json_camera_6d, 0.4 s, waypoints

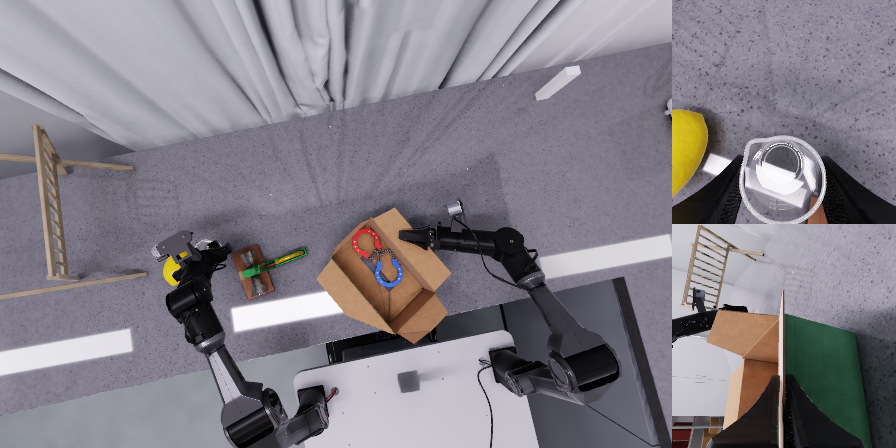R 167 25 752, -96 -8 27, 28 -19 94, 3. L -327 65 790, -22 -33 92, 87 -48 4, 48. Camera 867, 0 -8 -100
{"right": {"position": [0.167, 0.025, 0.752], "rotation": [0.027, -0.979, -0.203, 0.281, -0.187, 0.941], "gripper": 0.003}, "left": {"position": [-0.327, 0.065, 0.790], "rotation": [-0.431, -0.810, -0.398, 0.874, -0.484, 0.039], "gripper": 0.048}}

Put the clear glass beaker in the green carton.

{"right": {"position": [0.164, 0.033, 0.758], "rotation": [-0.006, -0.984, -0.176, 0.264, -0.172, 0.949], "gripper": 0.000}, "left": {"position": [-0.303, 0.072, 0.695], "rotation": [-0.375, -0.747, -0.549, 0.884, -0.466, 0.031], "gripper": 0.038}}
